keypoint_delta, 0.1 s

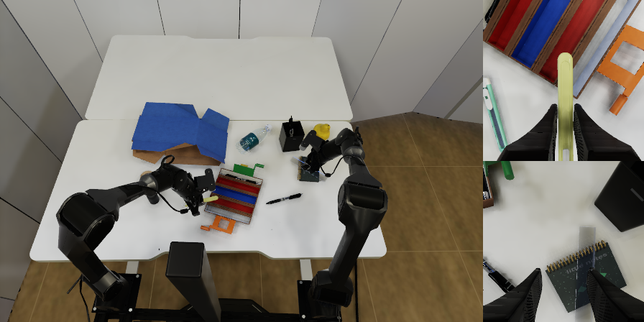R 267 898 579, -35 91 23, 55 0 84, 42. L -115 917 429, 26 96 11, 26 5 -96, 14. Camera 997, 2 84 54, 100 -3 0

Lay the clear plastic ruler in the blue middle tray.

R540523501491495505501497508 L523496510495500504508501478
